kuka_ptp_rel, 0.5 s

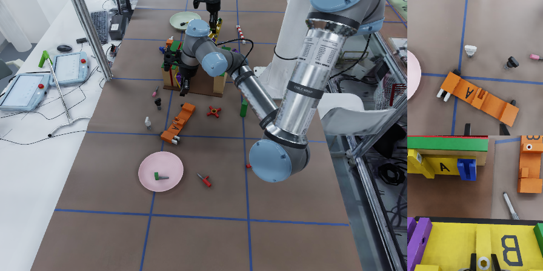R joints 37 -55 120 -117 118 70, 373 -164 235, -6 2 -100, -15 -99 -2, 21. L joints -51 -108 -121 -88 -114 -60, 502 327 253, 24 -4 -97, 7 -100 6, 39. Camera 377 1112 1026, 3 -58 -82, -100 -4 0

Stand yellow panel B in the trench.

R: PTP_REL {A1 1.08, A2 4.86, A3 -5.04, A4 -2.10, A5 4.39, A6 -1.79}
R: GRIP(0.0)
L: PTP_REL {A1 0.00, A2 0.02, A3 0.00, A4 -0.05, A5 -0.03, A6 0.00}
L: GRIP(39.5)
